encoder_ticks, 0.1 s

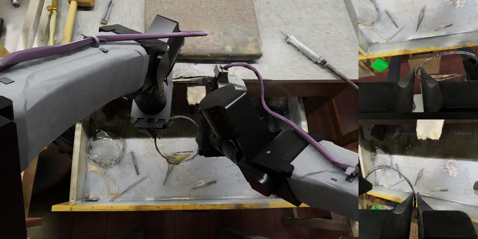R joints 40 88 35 1 9 37, 259 -20 20, 57 27 -78, 9 -96 -28, 7. L joints -25 107 68 -48 3 -20, 269 79 30, 4 -7 -100, -10 -99 7, 10. Camera 100 43 531, 37 -3 -93, -2 -100 2
2505,3047,2443,2062,2148,2469,7,1759,3261,2823,1507,2080,1819,10

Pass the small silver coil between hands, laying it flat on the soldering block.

2505,3048,2443,2059,2148,2473,0,1760,3262,2824,1507,2080,1813,30
